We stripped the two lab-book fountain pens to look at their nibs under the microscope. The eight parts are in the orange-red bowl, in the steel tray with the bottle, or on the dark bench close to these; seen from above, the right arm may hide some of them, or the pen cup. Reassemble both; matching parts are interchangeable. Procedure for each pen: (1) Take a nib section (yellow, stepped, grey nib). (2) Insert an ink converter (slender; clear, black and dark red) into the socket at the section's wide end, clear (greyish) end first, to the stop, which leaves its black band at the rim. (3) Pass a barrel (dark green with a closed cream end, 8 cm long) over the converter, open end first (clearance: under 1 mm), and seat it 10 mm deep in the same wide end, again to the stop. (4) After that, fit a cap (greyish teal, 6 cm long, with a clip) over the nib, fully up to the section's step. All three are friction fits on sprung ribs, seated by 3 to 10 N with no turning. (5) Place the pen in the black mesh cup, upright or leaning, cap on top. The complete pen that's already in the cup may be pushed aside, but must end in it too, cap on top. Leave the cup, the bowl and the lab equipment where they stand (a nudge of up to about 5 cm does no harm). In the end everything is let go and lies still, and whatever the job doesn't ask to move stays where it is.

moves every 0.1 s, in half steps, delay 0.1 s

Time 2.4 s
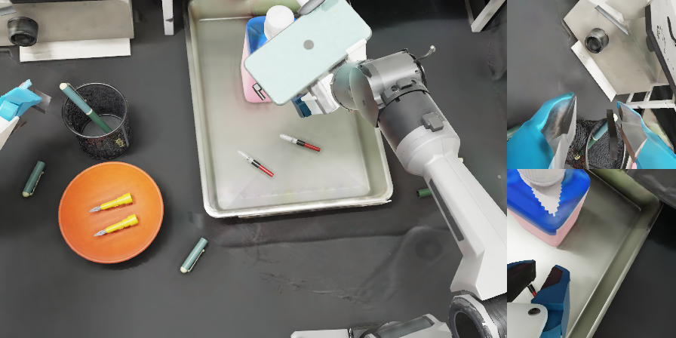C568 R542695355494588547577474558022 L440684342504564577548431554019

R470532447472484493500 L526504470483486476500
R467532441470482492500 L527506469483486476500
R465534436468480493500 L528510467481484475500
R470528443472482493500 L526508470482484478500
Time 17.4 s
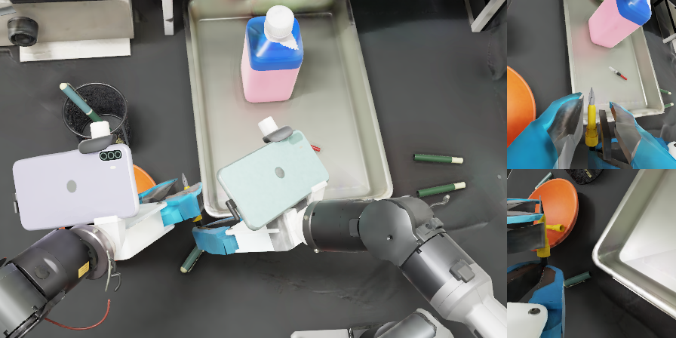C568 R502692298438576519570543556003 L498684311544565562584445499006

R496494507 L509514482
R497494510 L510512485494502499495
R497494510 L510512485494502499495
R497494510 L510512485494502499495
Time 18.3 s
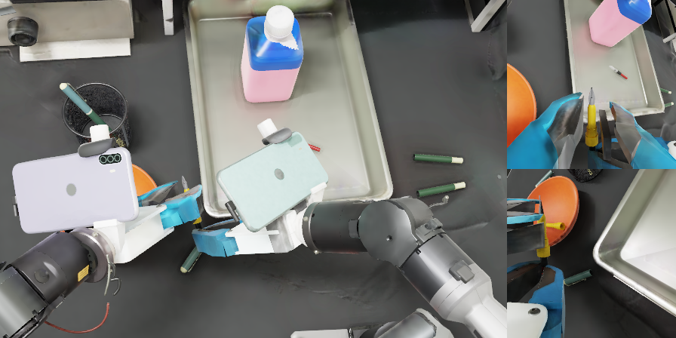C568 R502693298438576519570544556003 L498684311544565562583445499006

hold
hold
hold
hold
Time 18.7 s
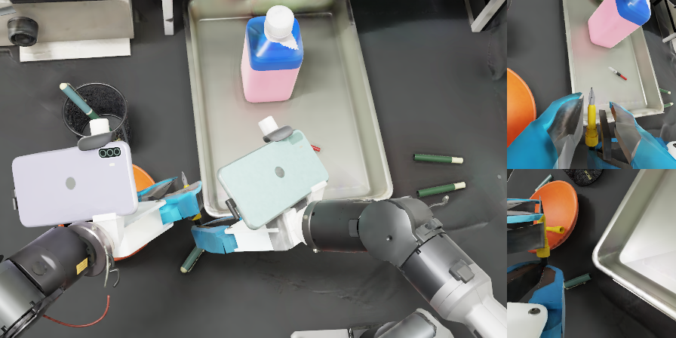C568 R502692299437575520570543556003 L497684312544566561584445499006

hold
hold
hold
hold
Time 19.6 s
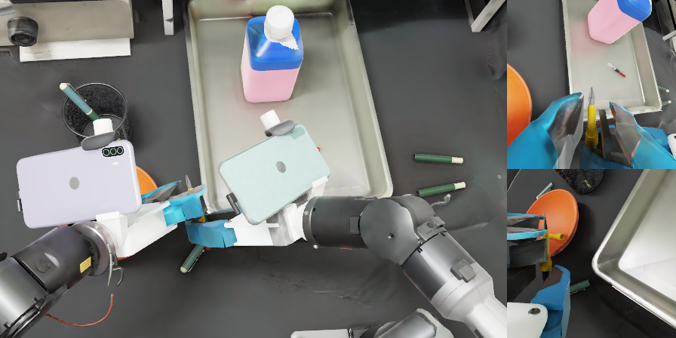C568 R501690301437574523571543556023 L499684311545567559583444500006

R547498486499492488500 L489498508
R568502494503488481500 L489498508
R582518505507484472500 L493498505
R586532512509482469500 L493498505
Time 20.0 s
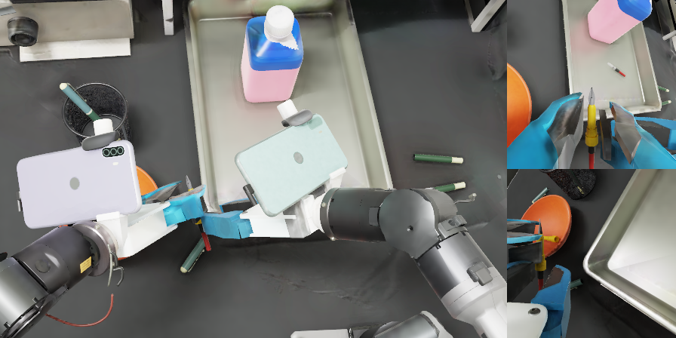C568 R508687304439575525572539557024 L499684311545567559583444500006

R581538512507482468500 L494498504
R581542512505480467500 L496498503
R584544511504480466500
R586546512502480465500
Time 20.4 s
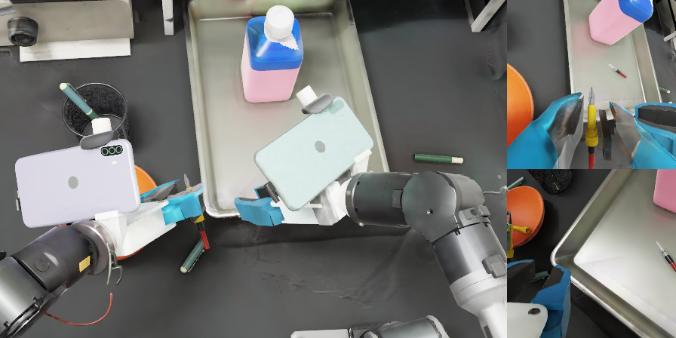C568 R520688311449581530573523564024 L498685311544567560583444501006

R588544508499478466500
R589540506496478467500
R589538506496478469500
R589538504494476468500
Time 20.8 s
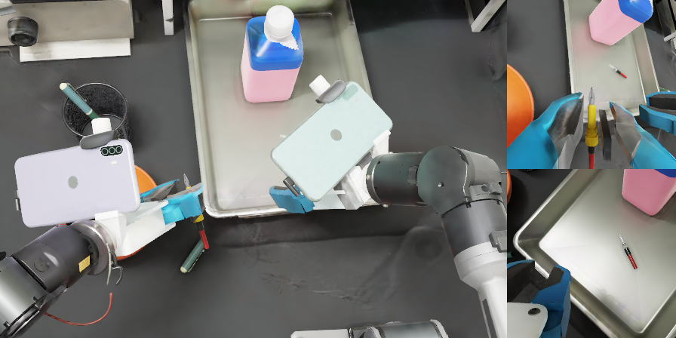C568 R533692317460587530570508571024 L498684312544567560583444500006

R590536503493476470500
R591534501491474469500
R592532499490474470500
R590532498489474472500
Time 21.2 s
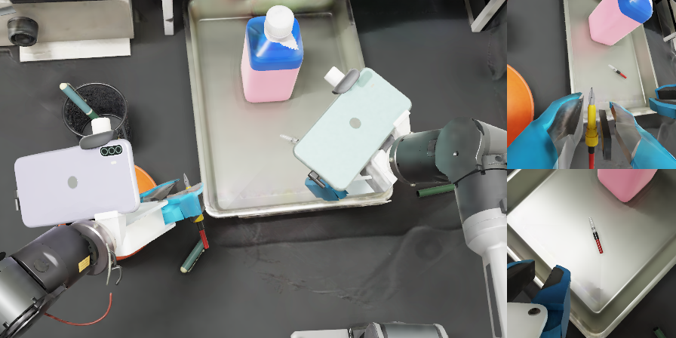C568 R547694323471591529564496577024 L498684312544567560583444500006

R590532498489474472500
R589530497487472473500
R589530497486472475500
R589530497486472475500
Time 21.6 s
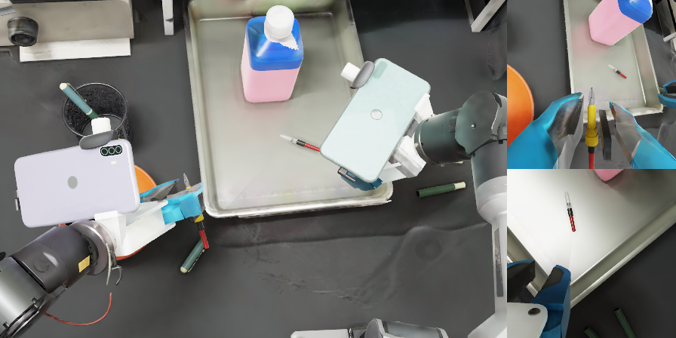C568 R561696328481594527554488583024 L498684312544566560583444500006

R589530497485470477500
R589530497483470476500
R589530497482470478500
R586530498482470478500
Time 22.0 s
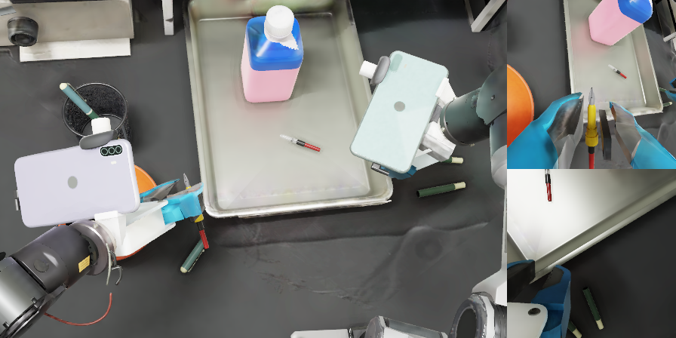C568 R576698333490597524541482590024 L498684312544566560583444500006

R586532498481468479500
R582532496481468479500
R555526487484476487500
R549526487483478489500
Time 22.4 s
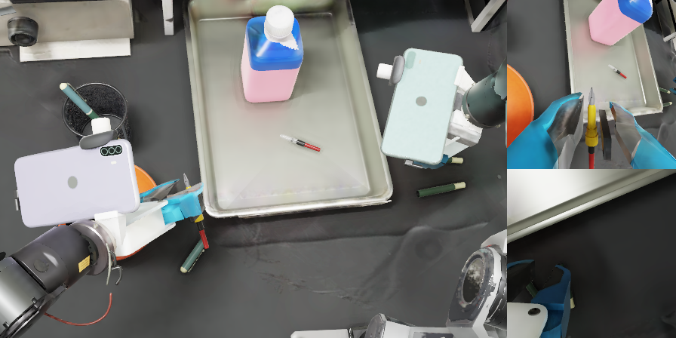C568 R589701338497598520526482595024 L498684312544567560583444500006

R545526487485480490500
R544528488485480490500
R541526485485482490500
R535524484484484492500
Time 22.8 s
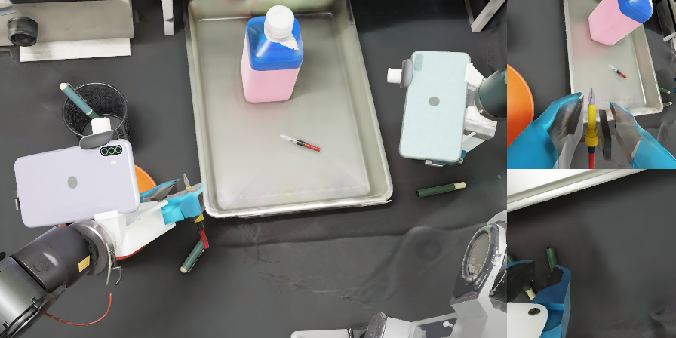C568 R596703341500598517517483597024 L498684312544567560583444500006

R527520482486486493500
R521520481487488496500
R517520479487490496500
R519520480487490496500
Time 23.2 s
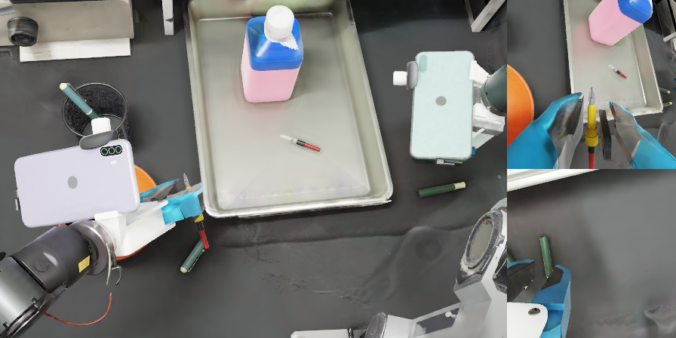C568 R600704342502599516511484598024 L498684312544567560583444500006

R519520480487490496500
R519520480487490496500
R515518479488490496500
R510516476488492496500
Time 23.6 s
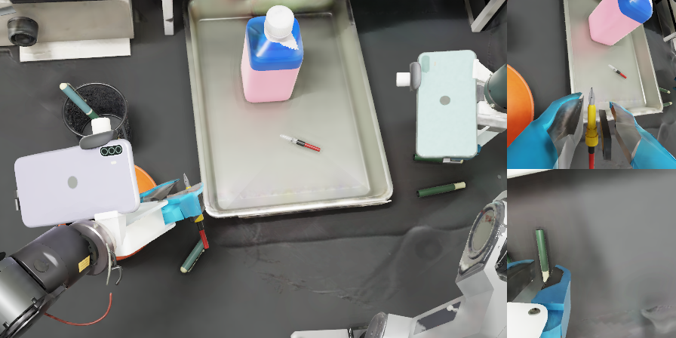C568 R603705343503599515508485599024 L498684312544567560583444500006

R505514476490494497500
R503514477489496499500
R503514477489496499500
R502514474489496499500
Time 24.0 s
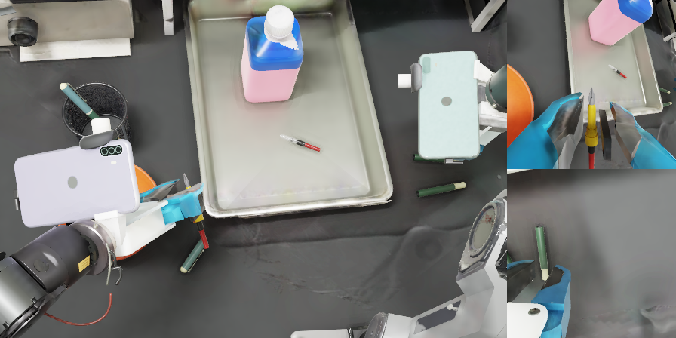C568 R603705343504599515507485599024 L498684312544567560583444500006

R500512478491496500500
R498510481493498501500
R497510483493498501500
R497508487
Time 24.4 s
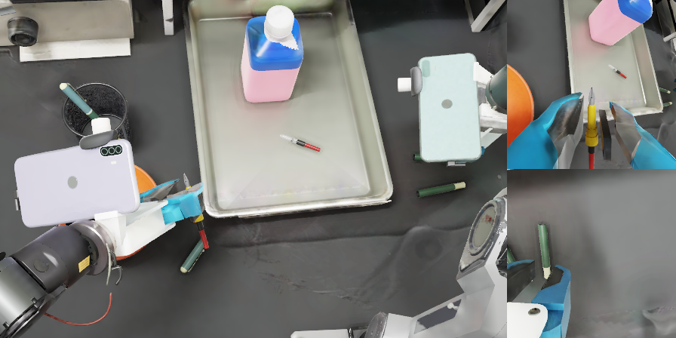C568 R604706342505599513505487599024 L498684312544567560583444500006

R499504493
hold
hold
hold
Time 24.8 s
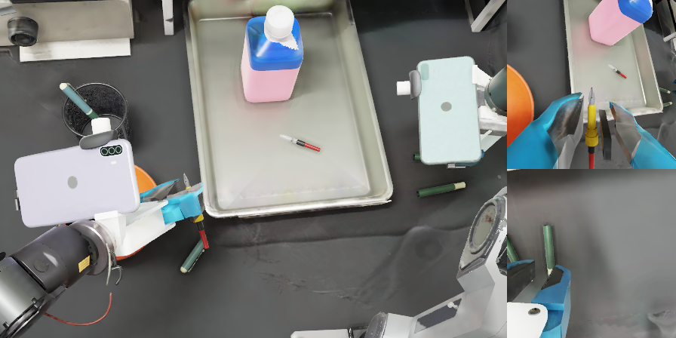C568 R604707341504599511505489599024 L498684312544567560583444500006

R496512500497500501500 L503492513
R491526500492498503500 L508484524
R487536500489496504500 L516470548
R486540502489496504500 L523464565501498498495
R487532504492496503500 L522468563
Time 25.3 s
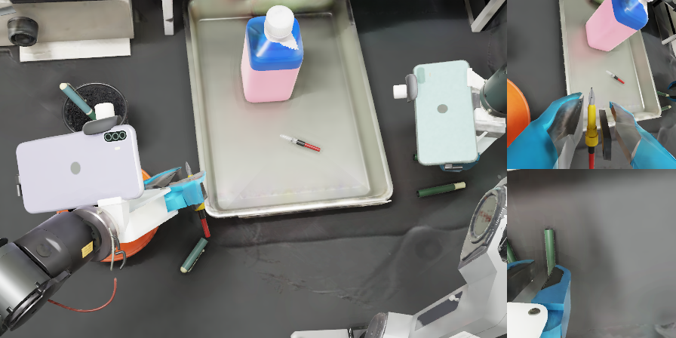C568 R603711340502600506504494600024 L499681316544566561584445499006

R492524507495498502500 L522470564
R496518509 L522472569
R499514511 L520474568
R500510513502500501500 L521482557
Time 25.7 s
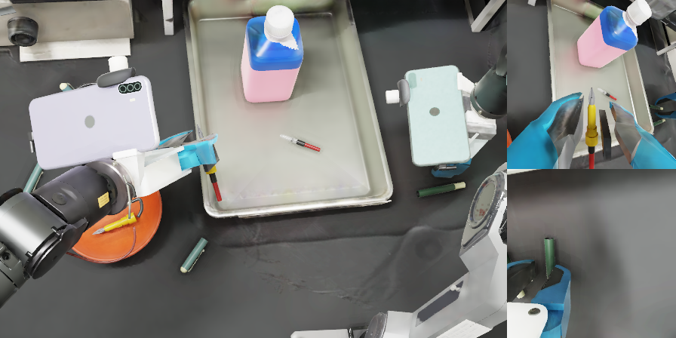C568 R602716339501600501503499600024 L502675328544565562583445499006

R498512513 L522490545499500497495
R499508511 L520500523
R498504513 L515508505
R496504512 L511506501
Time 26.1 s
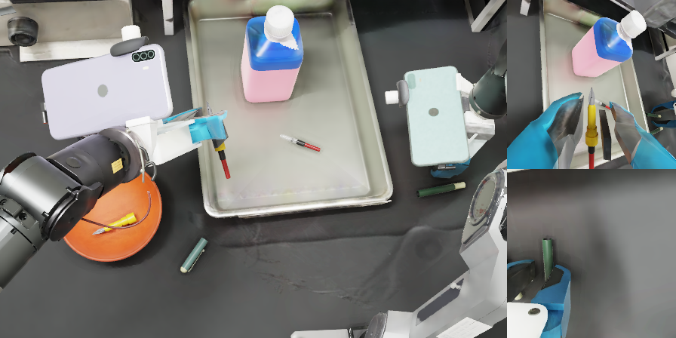C568 R602717339500600501503499600024 L505674334544566561584445499006

R496504512 L510502503
R498504513503500499476 L510502503
R498506513503500499476 L510502503
R497504510500500500489 L510502503
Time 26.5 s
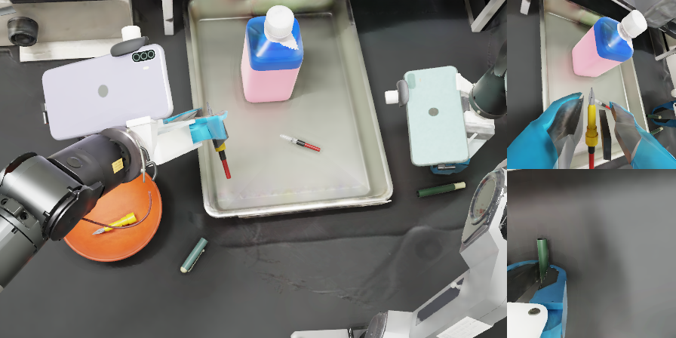C568 R602717339501600501503499600010 L505674334544566561583445500006

R497502505500500500492 L510502503
R498502504500500500492 L508502502
R499502502500500500492 L504502500
hold
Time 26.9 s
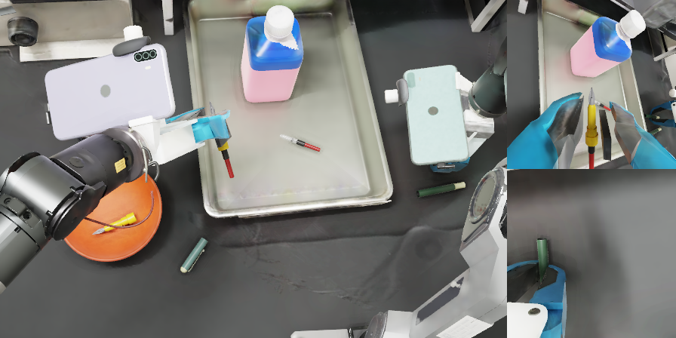C568 R602717340501600501503499600009 L506674334544565561583444500006

hold
R497490501503500499492
R497478501
R487452496512504499492
R477428493519508498492
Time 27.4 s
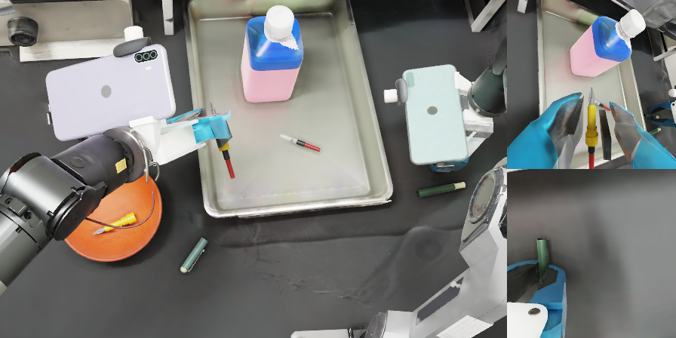C568 R601717340501600501502499600009 L506674334544565561583444500006

R481430493519508498492
R460440487515514505492
R441450475513520513492
R429452467513524515492
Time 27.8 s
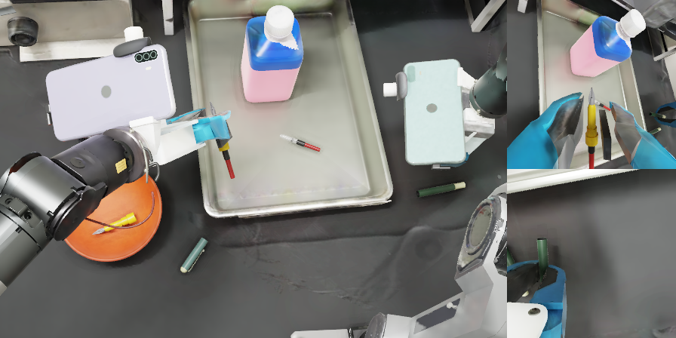C568 R597709340501600510507490599009 L506674334544565561583444500006

R419454464511526519492
R415458464510526521492
R411462463509526522492
R440470472505518516492
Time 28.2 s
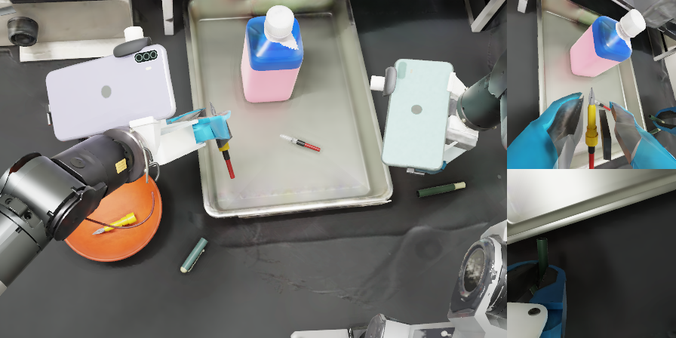C568 R585704335494599515522486597009 L506674334544565561583444500006

R438474471505518516492
R431474468505520521492
R418472463506524523492
R411472464504524527492
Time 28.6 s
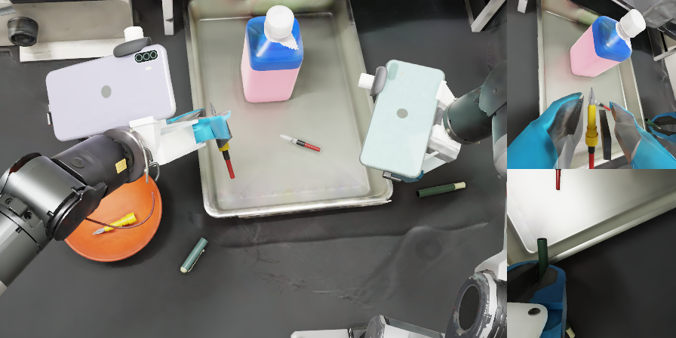C568 R575701331487597519534487593009 L506674334544565561583444500006

R409474463502524528492
R411474464502524528492
R410476462499524529492
R411476460499524529492
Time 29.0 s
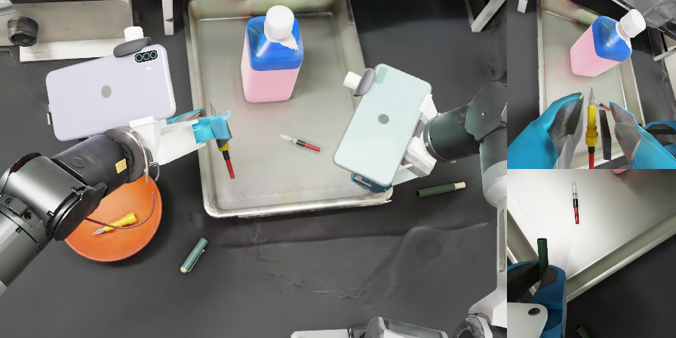C568 R561699326476595521547492588009 L506674334544565561583444500006

R416478463499522529492
R416478463498522530492
R414480462496522531492
R420480467495520529492
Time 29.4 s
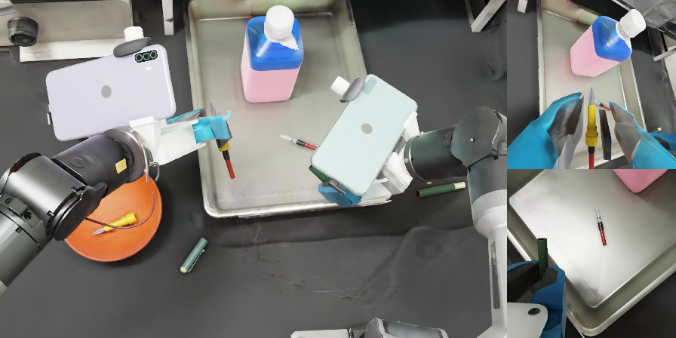C568 R548698319465591521558503582009 L506674334544565561583444500006

R420478467495522529492
R419478466494522530492
R428478471493520528492
R430478470490520529492
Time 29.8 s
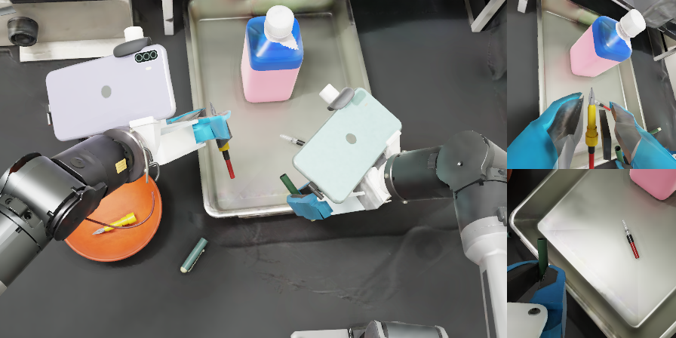C568 R535697313454587521565516574009 L506674334544565561583444500006

R436478472491520527492
R438478471491518527492
R455480482495512520492
R462480486495512515492
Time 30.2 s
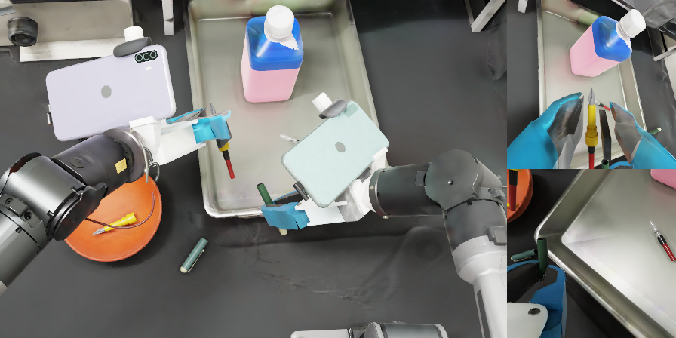C568 R526696309446582519569530566009 L506674334544565561583444500006

R465480489495512515492
R467480490495512515492
R470480489497510514492
R473480491498508513492
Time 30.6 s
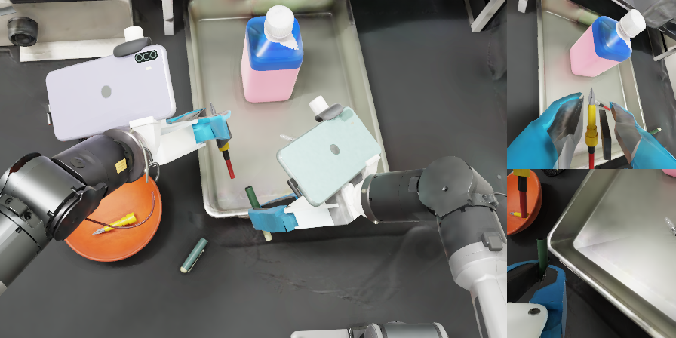C568 R521695307442579519570537561009 L506674334544565561583444500006

R477482493499506511492
R479480498499506511492
R478478500499506511492
R479478503500506509492
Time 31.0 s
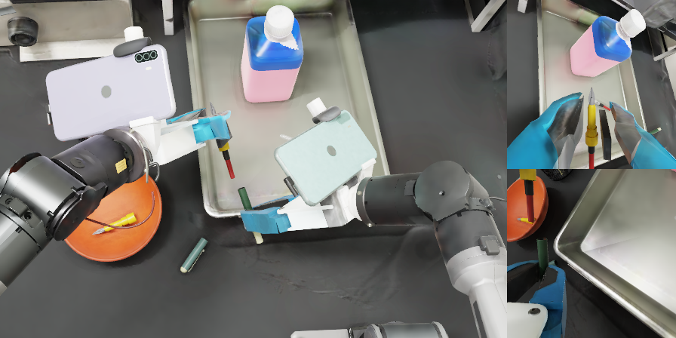C568 R519694306439577518570541558009 L506674334544565561583444500006

R486482502499504506492
R490484502
R492484503
R494484504
